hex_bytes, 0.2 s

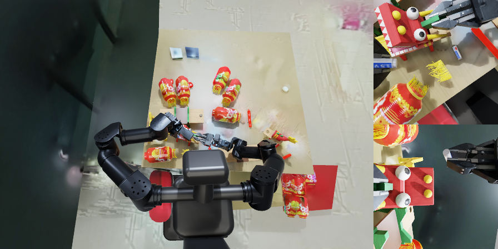R 49 1190 321, -94 8 32, 33 0 95, 10. L -72 1089 303, 6 99 -11, -61 -5 -79, 13. Camera 1326, -1 95 32, 100 1 0

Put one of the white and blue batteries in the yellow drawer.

800800800800800800FFF7037D28098217E0779FFF
